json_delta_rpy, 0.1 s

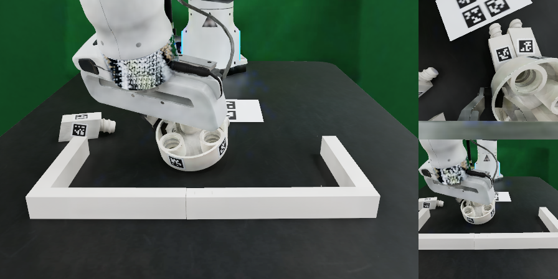R 502 -61 46, -44 10 -89, 41 91 -10, 4. Camera 1049 17 263, -92 -2 -40, -2 100 0

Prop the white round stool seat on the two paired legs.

{"arm": {"position": {"x": 0.3, "y": 0.1, "z": -0.7}, "rotation": {"roll": -0.1, "pitch": -0.3, "yaw": 0.0}, "grip": 0.22}}
